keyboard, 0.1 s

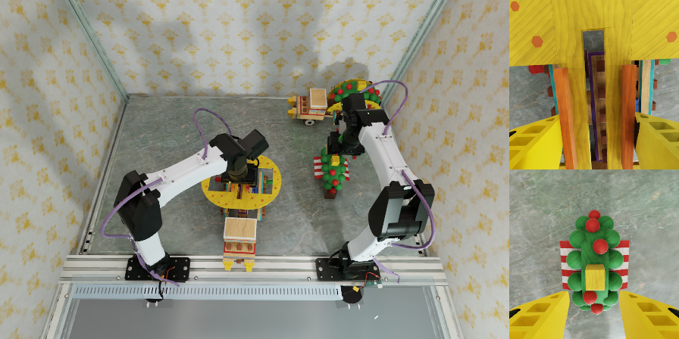R 288 777 512, 2 96 26, 100 -1 -5, 44. L -39 808 423, 5 97 23, 100 -3 -7, 56. Camera 954, 1 87 49, 100 -1 0

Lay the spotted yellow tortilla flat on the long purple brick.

R> x1 L> d5 f2 s1 x41
